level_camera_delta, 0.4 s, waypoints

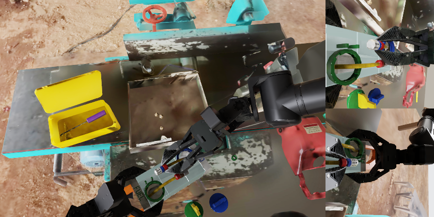R 10 664 181, -76 47 -45, -51 1 86, 15. L -14 725 146, 74 50 44, 51 0 -86, 86. Camera 757, 0 88 48, 100 0 0

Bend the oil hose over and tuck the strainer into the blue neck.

R500499500501500500485 L500500500500501500460
